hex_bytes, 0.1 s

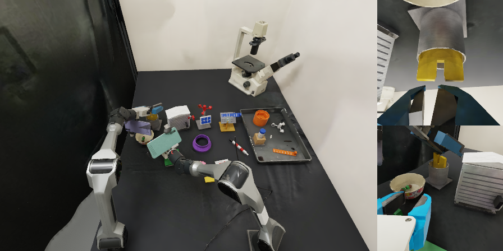R -184 796 583, -53 40 74, 81 1 58, 41. L -232 741 744, 26 68 69, -94 1 34, 63. Camera 858, -1 75 66, 100 1 0

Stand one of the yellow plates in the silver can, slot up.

800800800800800800BB4810802811800800800A62
